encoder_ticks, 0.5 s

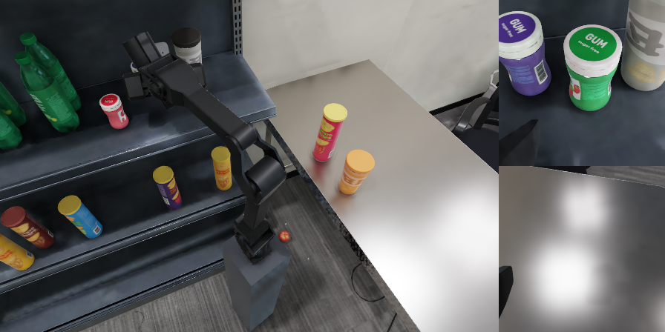R joints 0 71 73 -44 0 0, 354 -251 548, 74 0 -67, 0 -100 0, 86. L joints 98 85 90 -46 26 19, 20 659 591, 33 74 -58, 91 -40 1, 70. Camera -209 10 1139, 35 46 -82, 80 -60 0
2048,2855,2880,1543,2050,2047,86,3163,3012,3068,1530,2341,2266,70

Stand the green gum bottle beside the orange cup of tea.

2048,2855,2880,1543,2050,2047,86,3175,3036,3103,1519,2342,2266,70
